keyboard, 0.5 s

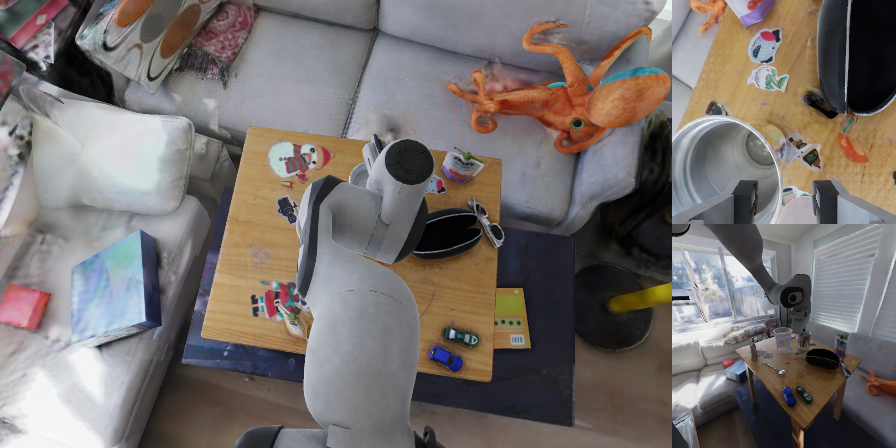R 91 886 330, -4 99 16, 27 16 -95, 32. Camera 1028, 0 95 31, 100 0 0

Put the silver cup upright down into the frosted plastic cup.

> a1 f15 w3 x1
